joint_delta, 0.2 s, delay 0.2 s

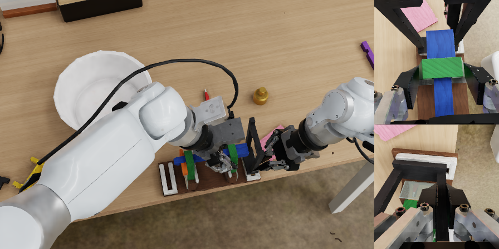R joints 26 35 -69 89 -144 23 59, 510 -160 48, 8 50 -86, -100 4 -8, 11. L joints -41 -76 91 -70 -71 24 45, 539 -112 69, -4 -51 -86, -100 6 1, 52. Camera 181 80 1010, 44 -11 -89, -24 -97 0

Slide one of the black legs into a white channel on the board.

R500499500501501498505489 L501500501507503497497459
